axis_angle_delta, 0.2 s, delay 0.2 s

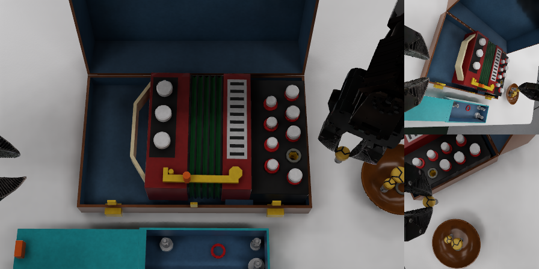R 428 -171 112, 1 1 -100, -41 -91 -1, 18. L 380 248 155, 23 -70 -68, -95 -32 1, 29. Camera 159 0 861, 36 2 -93, 3 -100 -1

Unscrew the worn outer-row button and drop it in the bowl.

right position: -0.9 -5.4 -0.5; rotation: -0.02 0.00 -1.00 12.7; gripper: 0.5
left position: 0.0 0.0 0.0; rotation: 0.68 -0.71 -0.21 0.1; gripper: 3.0
